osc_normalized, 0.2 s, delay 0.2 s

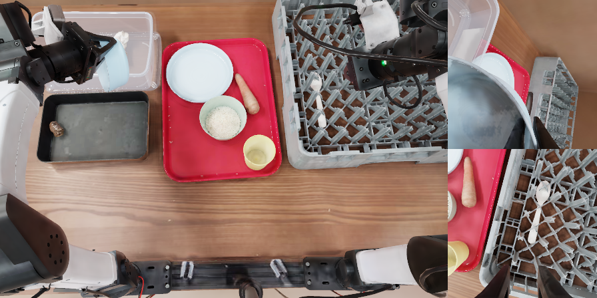R 364 -215 284, 39 11 -91, 28 -96 0, 20. L 461 252 246, 67 -55 -51, 23 -50 84, 6. Camera 63 31 783, 30 -1 -95, -2 -100 0

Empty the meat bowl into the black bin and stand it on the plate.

[0.000, 0.000, 0.000, 0.000, 0.000, 0.000, 0.59, 0.047, -0.176, -0.006, 0.134, 0.018, -0.059, 1.00]
